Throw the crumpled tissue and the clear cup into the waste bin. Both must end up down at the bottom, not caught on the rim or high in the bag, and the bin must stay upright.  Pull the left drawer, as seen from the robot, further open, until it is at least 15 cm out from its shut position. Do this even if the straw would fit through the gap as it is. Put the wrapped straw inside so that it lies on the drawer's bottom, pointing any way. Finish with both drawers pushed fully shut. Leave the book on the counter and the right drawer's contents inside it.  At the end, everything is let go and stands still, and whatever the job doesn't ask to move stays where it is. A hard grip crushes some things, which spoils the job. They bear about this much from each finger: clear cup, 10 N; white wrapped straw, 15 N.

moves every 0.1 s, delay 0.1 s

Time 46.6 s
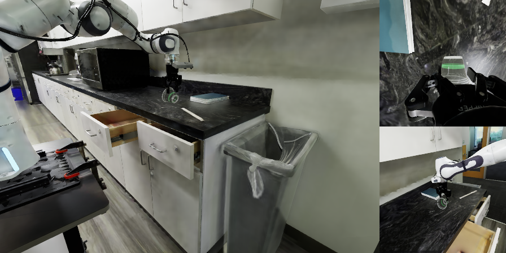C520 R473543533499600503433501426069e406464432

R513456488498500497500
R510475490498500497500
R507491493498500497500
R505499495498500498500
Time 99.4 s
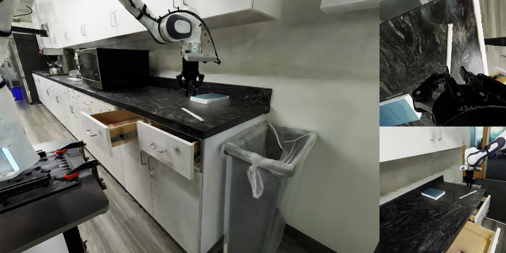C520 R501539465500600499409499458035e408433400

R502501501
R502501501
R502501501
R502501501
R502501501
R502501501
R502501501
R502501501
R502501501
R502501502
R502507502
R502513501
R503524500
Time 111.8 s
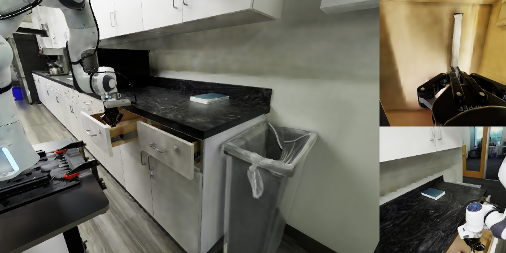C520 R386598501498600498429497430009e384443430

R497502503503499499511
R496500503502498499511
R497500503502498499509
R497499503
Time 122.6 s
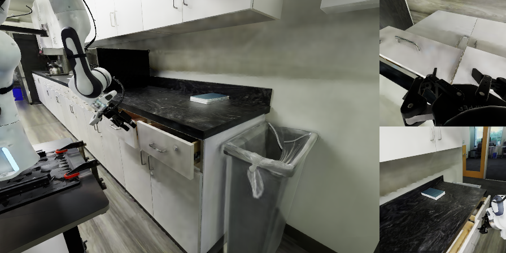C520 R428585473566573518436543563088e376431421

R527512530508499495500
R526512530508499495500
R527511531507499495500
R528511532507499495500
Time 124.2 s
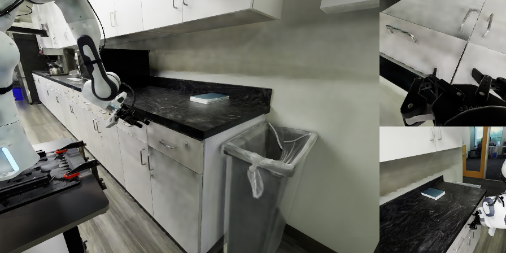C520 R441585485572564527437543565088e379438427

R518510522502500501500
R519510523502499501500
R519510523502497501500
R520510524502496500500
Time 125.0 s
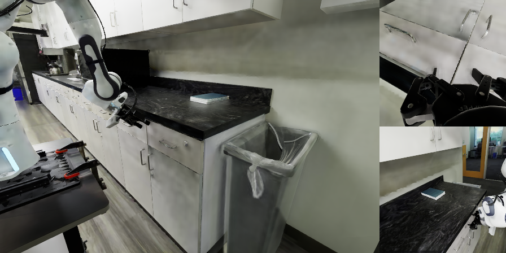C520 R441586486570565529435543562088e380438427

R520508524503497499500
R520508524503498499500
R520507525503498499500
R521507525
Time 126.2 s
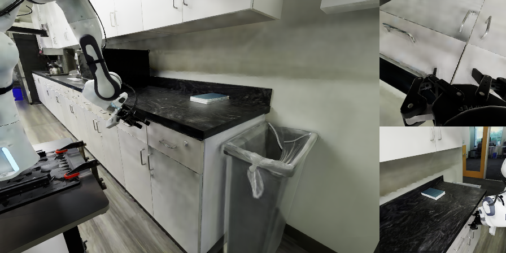C520 R441586485570565530433543561088e380437426

R482479483
R482483481
R479485477
R480488477
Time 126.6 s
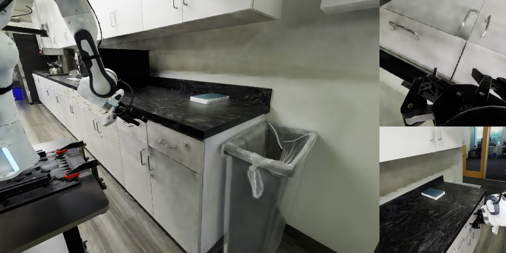C520 R437580482570564532433543561088e379432422

R480490479
R482492481
R486495486
R488497488
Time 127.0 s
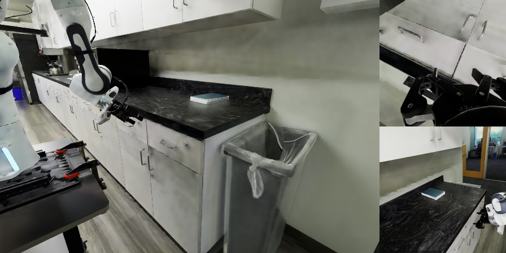C520 R433577477570564532433543561088e377428417

R489498490
R489499491
R489499491
R489499491
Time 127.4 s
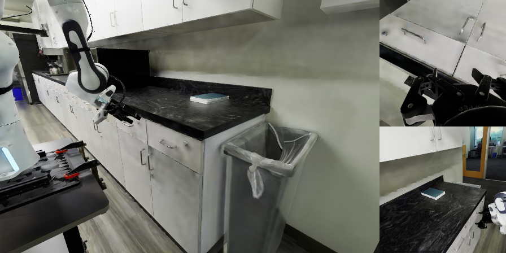C520 R431575475570564533433543560088e376426415

R490500491
R491500493
R492501494
R493502495
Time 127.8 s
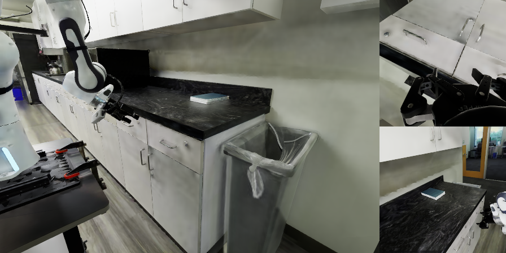C520 R430574474570564533432543560088e375425413

R494503496501503501500
R495504497501503501500
R495504497501503501500
R496504497501503501500
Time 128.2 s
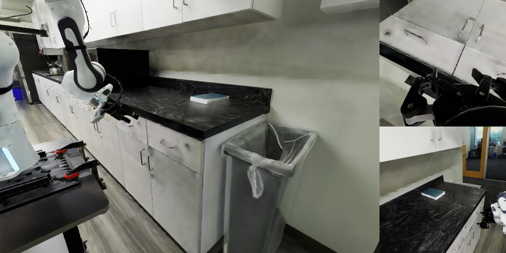C520 R430574473570563533433543560088e375425413

R496504498
R498503498
R500503499
R501502499
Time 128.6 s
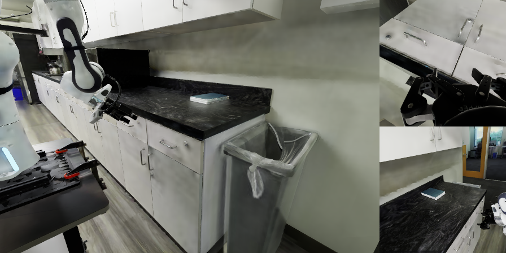C520 R428574473570564532434542562088e375425413

R501502500
R501502500
R501502500
R501502500
R501502500
R501502500
R501502500
R501502501
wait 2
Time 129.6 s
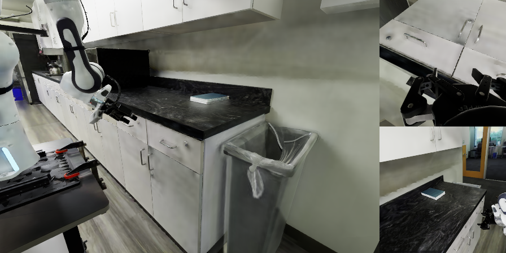C520 R428575472570564532434542562088e375425413

R501500502
R501500502
R501500502
hold
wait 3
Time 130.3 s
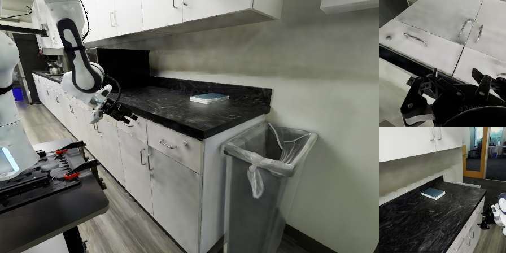C520 R429575473570564532434542562088e375425413

hold
hold
hold
hold
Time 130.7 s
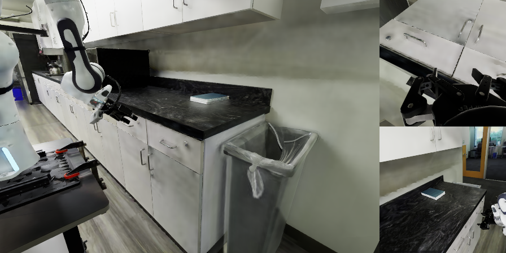C520 R429575473570564532434542562088e375425413

hold
hold
hold
hold
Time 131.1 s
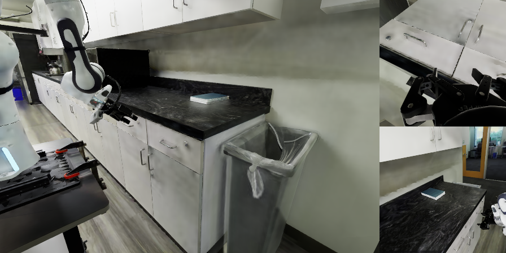C520 R429575473570564532434542562088e375425413

hold
hold
hold
hold
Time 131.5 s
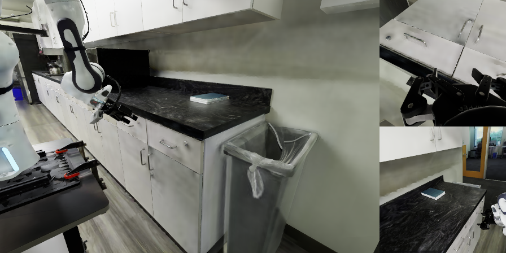C520 R429575473570564532434542562088e375425413

done
